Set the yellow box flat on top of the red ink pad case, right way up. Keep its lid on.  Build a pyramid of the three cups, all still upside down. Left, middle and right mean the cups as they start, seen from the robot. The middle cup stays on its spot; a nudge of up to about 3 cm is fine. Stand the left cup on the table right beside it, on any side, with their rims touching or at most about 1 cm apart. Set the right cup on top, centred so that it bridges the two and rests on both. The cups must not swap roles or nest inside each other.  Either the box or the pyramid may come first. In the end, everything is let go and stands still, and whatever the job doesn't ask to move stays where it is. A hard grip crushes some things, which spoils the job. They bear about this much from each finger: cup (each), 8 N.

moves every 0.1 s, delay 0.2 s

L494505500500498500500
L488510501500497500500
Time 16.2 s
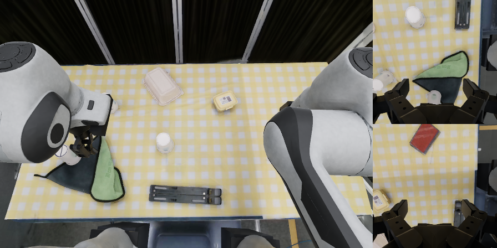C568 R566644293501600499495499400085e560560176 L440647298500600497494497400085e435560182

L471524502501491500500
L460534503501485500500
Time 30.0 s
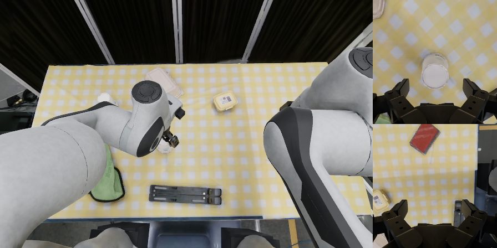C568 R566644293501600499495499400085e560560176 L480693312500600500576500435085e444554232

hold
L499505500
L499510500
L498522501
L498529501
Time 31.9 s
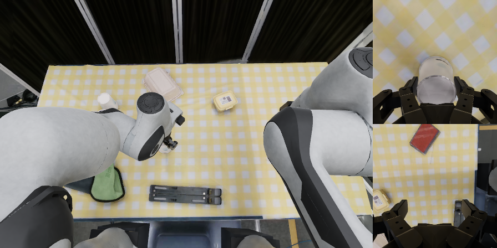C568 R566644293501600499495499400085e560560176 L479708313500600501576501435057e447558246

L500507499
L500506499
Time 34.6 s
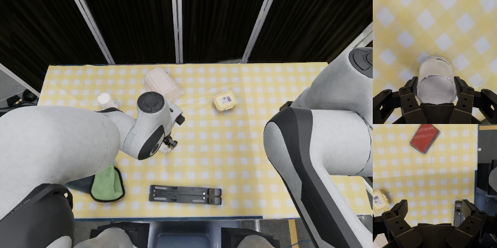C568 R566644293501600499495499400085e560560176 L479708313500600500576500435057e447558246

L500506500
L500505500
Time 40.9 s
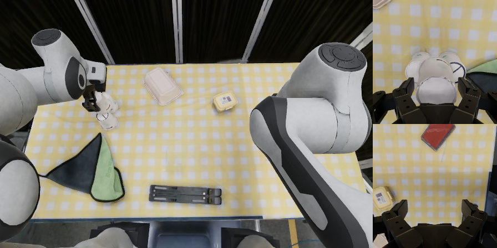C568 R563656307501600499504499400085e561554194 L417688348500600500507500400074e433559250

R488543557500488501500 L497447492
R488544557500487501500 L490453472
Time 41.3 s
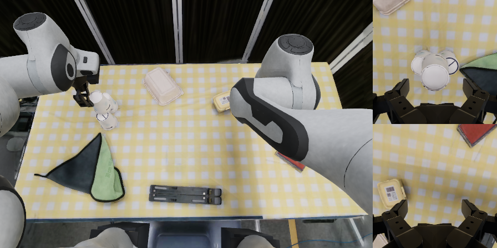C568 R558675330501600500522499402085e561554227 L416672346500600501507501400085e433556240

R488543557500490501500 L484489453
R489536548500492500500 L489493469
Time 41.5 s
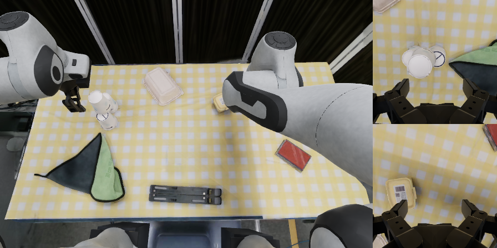C568 R555687345500600500533500405085e560560245 L412666333501600500507500400085e433553227

R491530540500494500500 L493496480
R494518526500496500500 L498499492
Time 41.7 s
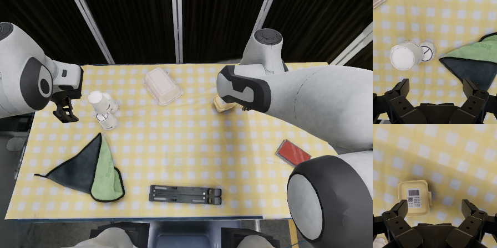C568 R553693353500600500537500407085e559565254 L410665327501600500507500400085e433552221

R496511517 L499499496
R499504506 L499499499
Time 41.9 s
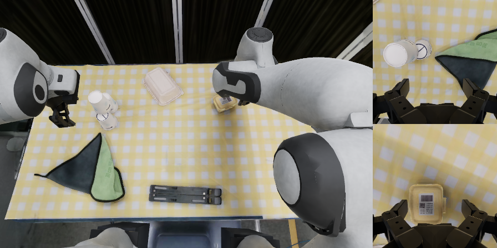C568 R551699360500600500541500409085e558570262 L409664324501600500507500400085e433552218

R499501502 L498499499
L498499499
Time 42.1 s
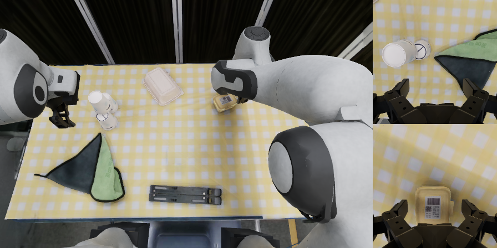C568 R550701363500600500542500409085e558572264 L409664324501600500507500400085e433552218

L498499499
hold
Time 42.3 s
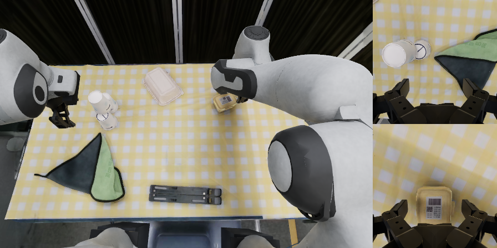C568 R550701363500600500542500409085e558573265 L409664324500600500507500400085e433552218

hold
hold
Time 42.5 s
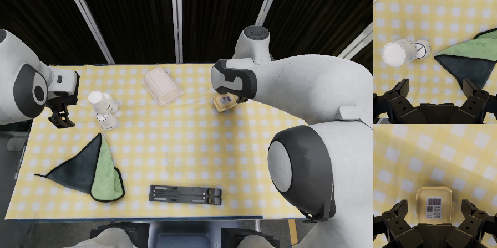C568 R550701363500600500542500409085e558573265 L409664324500600500507500400085e433552217

hold
hold
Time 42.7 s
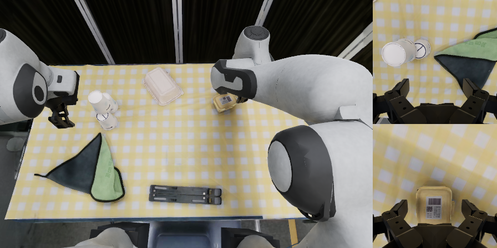C568 R550701363500600500542500409085e558573265 L409664324500600500507500400085e433552217

R501506501
R501512501
R500524502
R500532503
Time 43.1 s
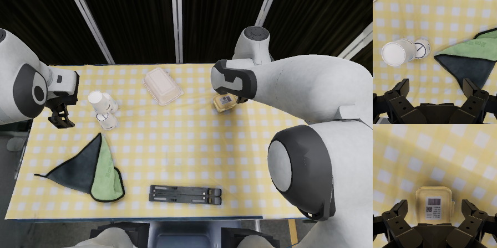C568 R550703363500600499542499409085e558574266 L409664324500600500507500400085e433552217

R500532503
R500526503
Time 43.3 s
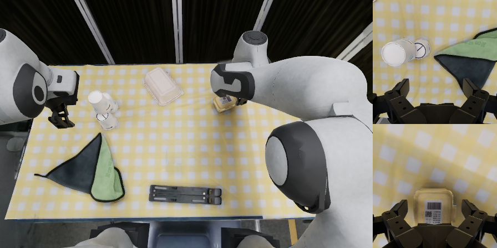C568 R550709363500600499542499409085e558577269 L409664324500600500507500400085e433552217

R500515502
R500509501
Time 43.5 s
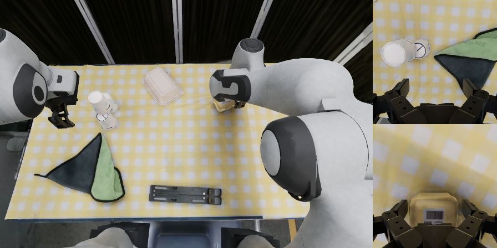C568 R550714363500600499542499409085e558579271 L409664324500600500507500400085e433552217

R500504501501501500460
R500501501501501500460
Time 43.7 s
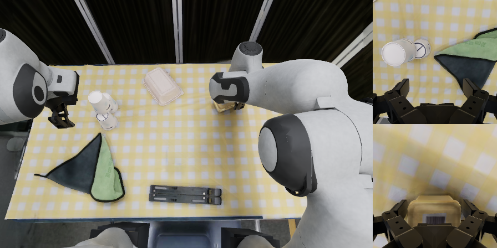C568 R550717363500600499542499409085e558581273 L409664324500600500507500400085e433552217

R500500501500500500460
R500500500500500500460
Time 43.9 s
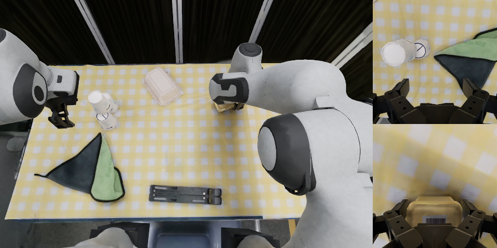C568 R550718363500600500541500409077e558581273 L409664324500600500507500400085e433552217

R500500500500500500460
R500500501500500500460
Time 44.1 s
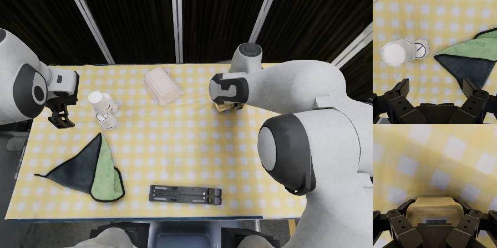C568 R550718363500600500541500409063e558581273 L409664324500600500507500400085e433552217

R500500500500500500460
hold
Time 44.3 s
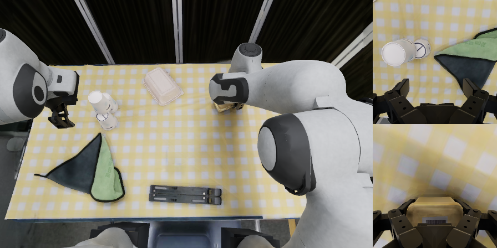C568 R550718363500600500541500409063e558581273 L409664324500600500507500400085e433552217

R500494500
R500488500
R500477500
R500470499
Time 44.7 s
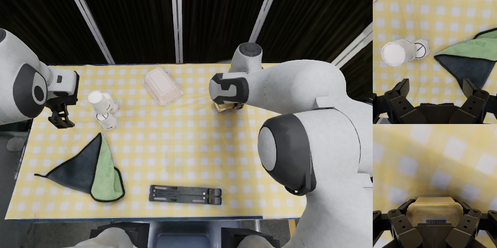C568 R550716364500600500541500409063e558580272 L409664324500600500507500400085e433552217

R500476498
R500486498
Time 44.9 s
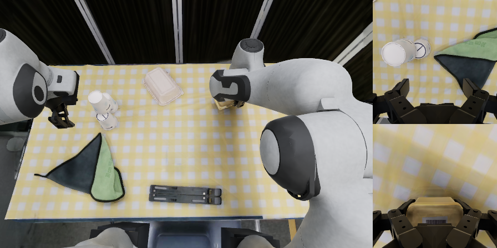C568 R550712364500600500541500409063e558578270 L409664324500600500507500400085e433552217

R500498498
hold
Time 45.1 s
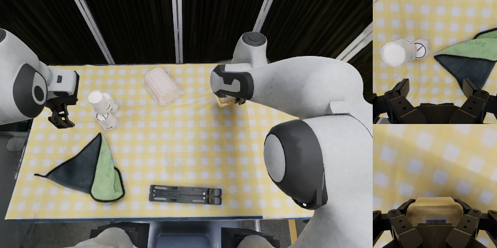C568 R550707364500600500541500409063e558576268 L409664324500600500507500400085e433552217

hold
hold
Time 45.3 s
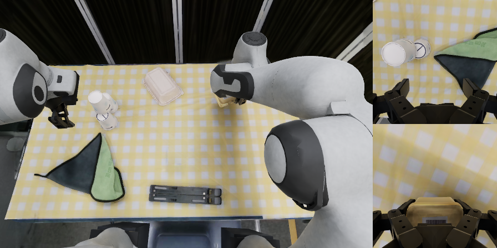C568 R550707364500600500541500409063e558576268 L409664324500600500507500400085e433552217

R505500494
R510500489
R525499474500505500490
R535498464500510500490
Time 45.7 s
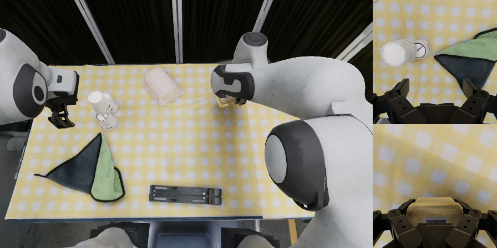C568 R551707362500600500541500409063e559575267 L409664324500600500507500400085e433552217

R543499454500517500490
R544499453501522500490
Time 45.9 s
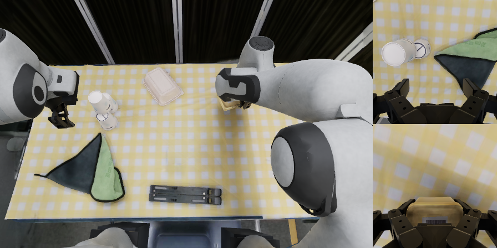C568 R557707357500600499536499407063e560572264 L409664324500600500507500400085e433552217

R544500452501525499490
R545499452501527499490
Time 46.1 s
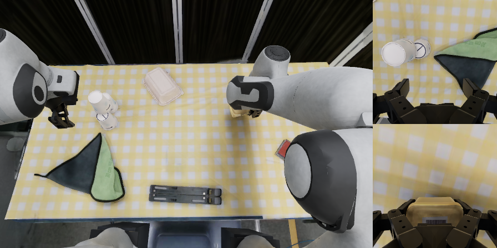C568 R567707348499600499522499403063e563568259 L409664324500600500507500400085e433552217

R544499452500529500490
R544499453500530500490
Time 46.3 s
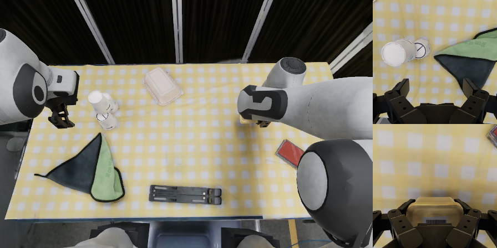C568 R579707335500600500497500400063e565564253 L409664324500600500507500400085e433552217

R545499453500528500490
R544499453501527500490
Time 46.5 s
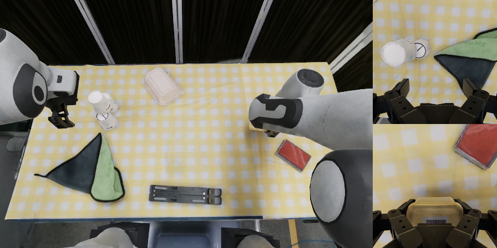C568 R586707328500600500480499402063e567562249 L409664324500600500507500400085e433552217

R543499454501523500490
R542499455500520499490
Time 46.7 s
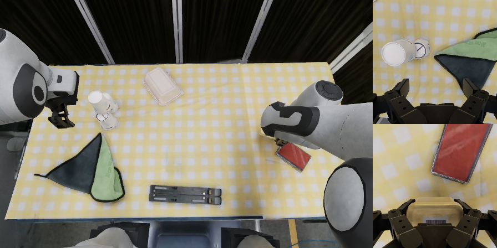C568 R596707318500600500460499408063e569560245 L409664324500600500507500400085e433552217

R534499463500513500490
R528499471500507500490
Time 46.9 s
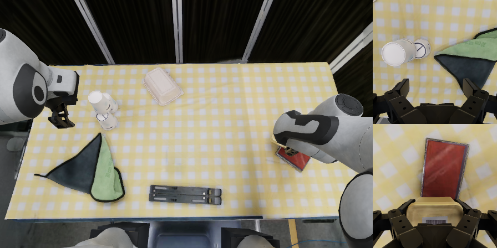C568 R607707306500600500442500419063e571558239 L409664324500600500507500400085e433552217

R517499483
R510500489
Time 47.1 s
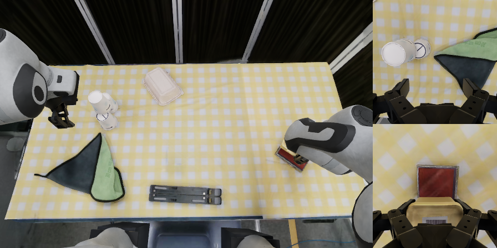C568 R612707301500600500438500422063e573557237 L409664324500600500507500400085e433552217

R503500496
R501500498
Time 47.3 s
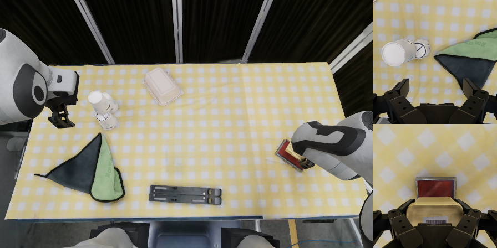C568 R616707297500600500437500423062e574557236 L409664324500600500507500400085e433552217

hold
hold
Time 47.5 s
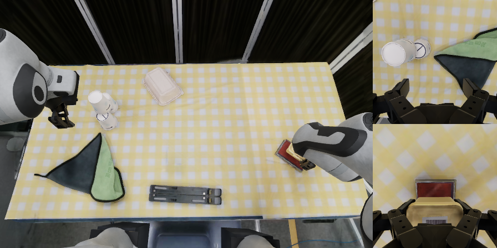C568 R616707297500600500437500423063e574557236 L409664324500600500507500400085e433552217

hold
R500506500
R500512500
R500518501
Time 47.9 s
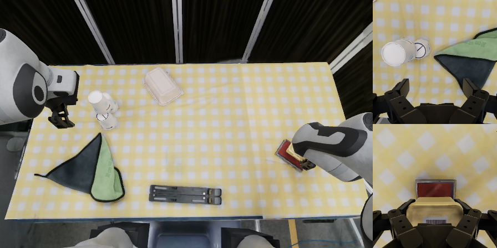C568 R616707297500600500437500422063e574557237 L409664324500600500507500400085e433552217

R500519502
R500513502
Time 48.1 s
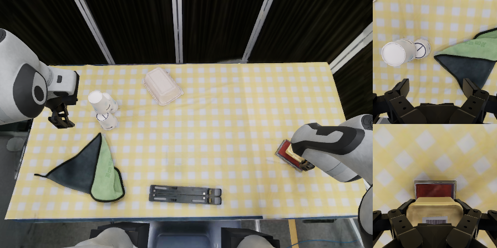C568 R616710297500600500437500422062e574558239 L409664324500600500507500400085e433552217

R500509501
R500504501
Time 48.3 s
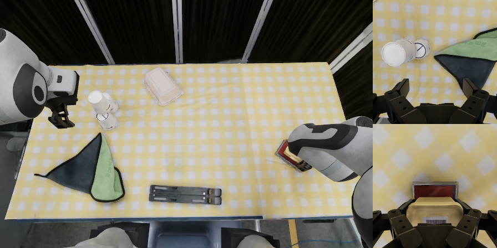C568 R616713297500600500437500422062e575560242 L409664324500600500507500400085e433552217

R500502501
R501502501500500500522
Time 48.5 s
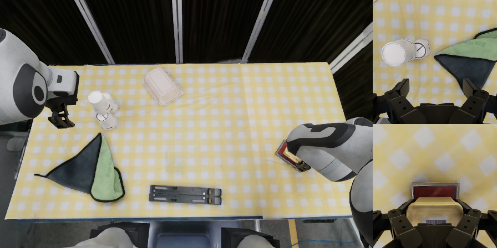C568 R616714297500600500437500422063e575560244 L409664324500600500507500400085e433552217

R500502501500500500522
R500502501500500500522
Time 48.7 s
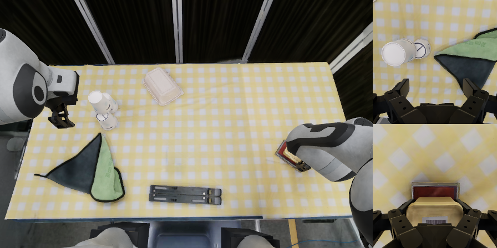C568 R616714297500600500437500422062e575561244 L409664324500600500507500400085e433552217

R500501501500500500516
R500501501500500500506
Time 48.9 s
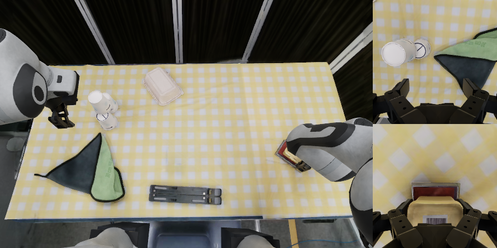C568 R616715297500600500437500422074e575561244 L409664324500600500507500400085e433552217

hold
hold
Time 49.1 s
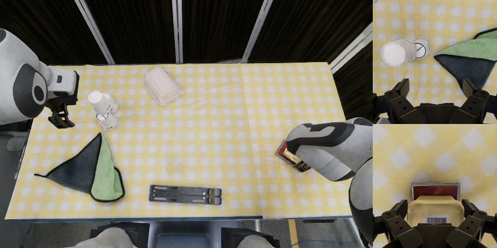C568 R616715297500600500437500422085e576561244 L409664324500600500507500400085e433552217

hold
hold
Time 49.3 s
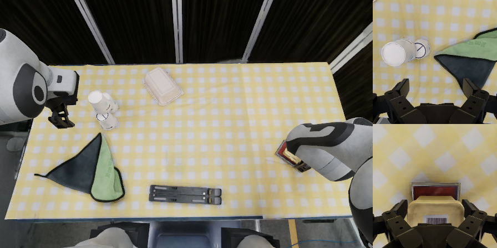C568 R616715297500600500437500422085e576561244 L409664324500600500507500400085e433552217

hold
R500499500
hold
R500490500
R500481499
R496461497
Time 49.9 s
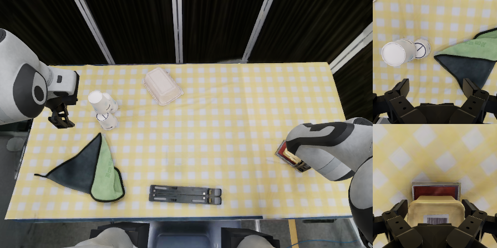C568 R616714297500600500437500422085e575560243 L409664324500600500507500400085e433552217

R493449494
R476454483
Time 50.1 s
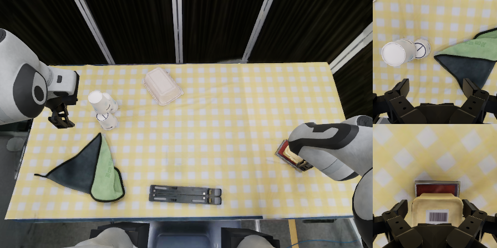C568 R616710298500600500437500422085e574558239 L409664324500600500507500400085e433552217

R463468472
R455486468
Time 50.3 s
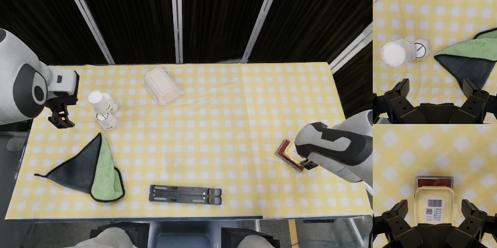C568 R613696296499600501437500422085e571554223 L409664324500600500507500400085e433552217

R459490473
R475492482
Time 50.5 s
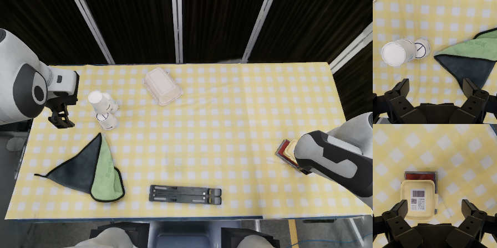C568 R603693289499600500437500422084e568553210 L409664324500600500507500400085e433552217

R485495488
R495498495
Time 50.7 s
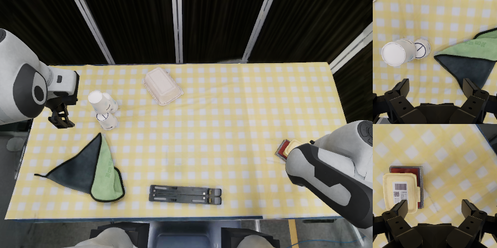C568 R598692285499600500437500422085e566553204 L409664324500600500507500400085e433552217

R498500498
hold
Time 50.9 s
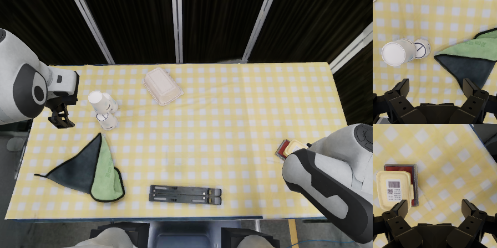C568 R596691284499600500437500422085e565553200 L409664324500600500507500400085e433552217

hold
hold
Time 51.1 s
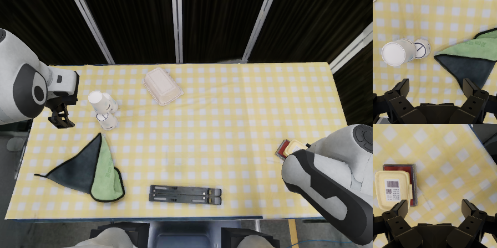C568 R595691283500600500437500422085e565553199 L409664324500600500507500400085e433552217

hold
hold
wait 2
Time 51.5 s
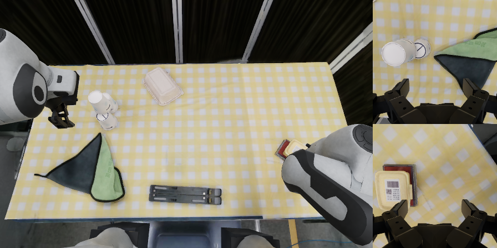C568 R595691283500600500437500422085e565553199 L409664324500600500507500400085e433552217

hold
hold
